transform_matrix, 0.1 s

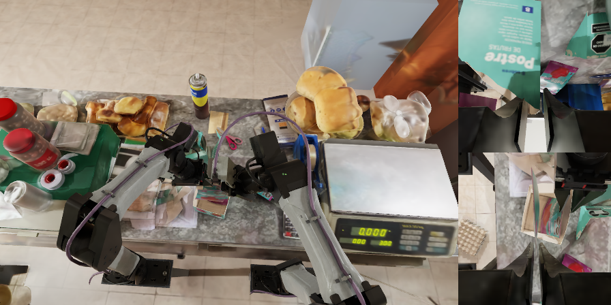R 211 -42 215, 1 74 -68, 100 -1 0, 6. L 273 24 108, -3 -33 -94, 100 -7 -1, 17. Camera 7 -45 894, 43 1 -90, 5 -100 1
right matrix: 0.008 1.000 0.010 0.211 0.677 -0.013 0.736 -0.042 0.736 0.001 -0.677 0.215; gripper: 0.006
left matrix: 0.069 0.997 -0.030 0.273 0.940 -0.075 -0.333 0.024 -0.334 -0.005 -0.943 0.108; gripper: 0.017

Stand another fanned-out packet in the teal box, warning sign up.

right matrix: 0.006 1.000 -0.003 0.212 0.675 -0.002 0.738 -0.049 0.738 -0.006 -0.675 0.199; gripper: 0.000
left matrix: 0.067 0.997 -0.029 0.273 0.940 -0.073 -0.332 0.024 -0.333 -0.005 -0.943 0.108
